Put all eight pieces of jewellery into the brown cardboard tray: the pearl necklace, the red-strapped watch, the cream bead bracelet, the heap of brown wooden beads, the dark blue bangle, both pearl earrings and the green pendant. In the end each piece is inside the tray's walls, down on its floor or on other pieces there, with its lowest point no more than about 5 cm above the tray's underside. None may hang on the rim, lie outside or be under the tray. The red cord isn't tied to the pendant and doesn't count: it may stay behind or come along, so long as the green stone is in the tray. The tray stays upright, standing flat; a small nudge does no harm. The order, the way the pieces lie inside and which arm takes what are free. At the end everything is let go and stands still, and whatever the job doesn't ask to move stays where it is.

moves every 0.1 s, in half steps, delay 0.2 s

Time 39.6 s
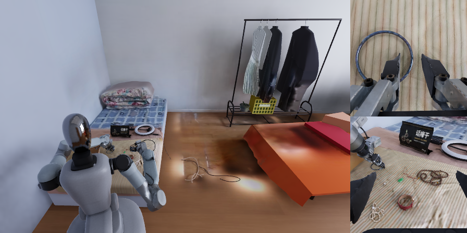C529 R404756577446526580583501556092e467766433 L327818625498587550600500505025e286718514

L499506502e497512497
L500500500
L500500500
hold
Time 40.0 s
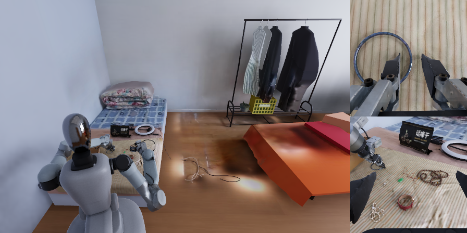C529 R404756577446526580583501556092e467766433 L327818626498586550600500505025e286719514

hold
hold
L501502498500502500490
L501504496500502500490
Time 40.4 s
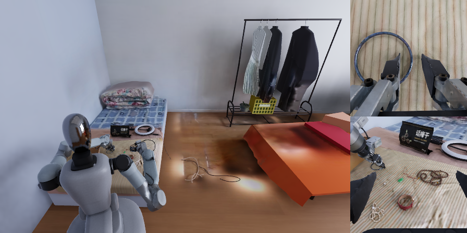C529 R404756577446526580583501556092e467766433 L327818626498587550600500505025e286720514

L501504498500500500484
L498506499500500500489
L498504501500500500487
L498502501500500500494
